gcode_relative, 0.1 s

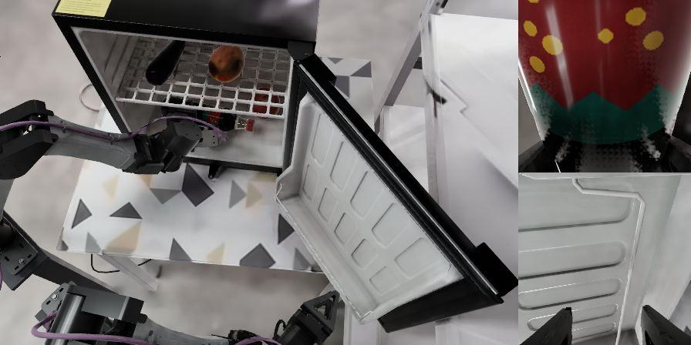R 356 -527 170, 97 -5 -22, -22 2 -97, 40. L 520 22 95, 79 49 -35, -31 -16 -93, 61. Camera 184 -496 960, 34 28 -90, 64 -77 0

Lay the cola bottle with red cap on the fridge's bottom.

T1 G91 G1 X0.0 Y0.4 Z0.3 A0.0 B0.0 C0.0 S39.5
T2 G91 G1 X1.1 Y0.1 Z3.0 A-0.1 B-0.5 C0.2 S71.5
